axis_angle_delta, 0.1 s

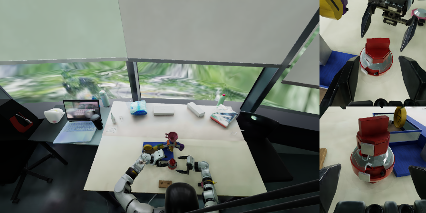R 330 -40 53, 14 96 -25, 99 -14 2, 81. L 323 37 112, 20 -84 -51, -97 -24 2, 46. Camera -73 66 1016, 70 4 -71, 6 -100 0

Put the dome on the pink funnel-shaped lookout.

right position: -0.2 -1.1 -0.2; rotation: -0.29 0.72 -0.62 1.4; gripper: 8.2
left position: 0.3 -0.1 0.8; rotation: -0.61 -0.77 0.18 1.5; gripper: 4.6
